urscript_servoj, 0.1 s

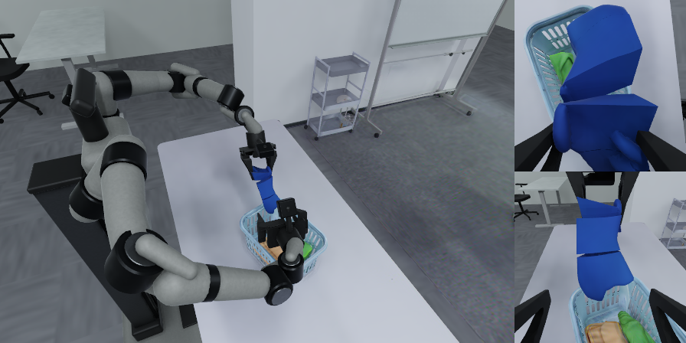R joints -48 85 -64 -92 73 -33 -82, 386 -256 333, 7 97 -21, 100 -7 0, 90. L joints -69 25 -54 -112 31 62 -52, 401 -111 347, -4 -50 -87, -100 8 0, 54. Camera 151 -717 974, 27 68 -68, 93 -36 1
servoj([-0.8293, 1.4814, -1.1138, -1.6061, 1.2725, -0.5774, -1.4246]) # right
rq_move(1) # right
servoj([-1.2081, 0.4388, -0.9429, -1.9564, 0.5469, 1.0744, -0.9092]) # left
rq_move(103) # left

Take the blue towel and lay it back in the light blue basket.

servoj([-0.8365, 1.4728, -1.1227, -1.6308, 1.2526, -0.5661, -1.3834]) # right
rq_move(0) # right
rq_move(218) # left
